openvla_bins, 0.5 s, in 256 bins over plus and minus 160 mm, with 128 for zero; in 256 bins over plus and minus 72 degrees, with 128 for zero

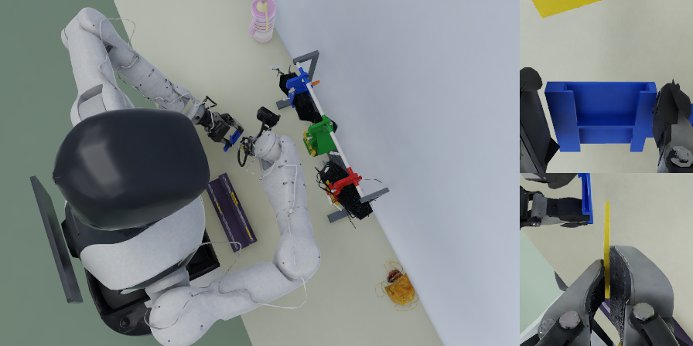R -43 -96 1237, -36 -15 92, 82 43 39, 2. L -88 -134 1309, 78 44 44, -58 76 29, 61. Camera 1330, 1 -25 -97

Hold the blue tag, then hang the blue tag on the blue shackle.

127 126 131 128 128 127 0 141 135 124 125 136 126 42
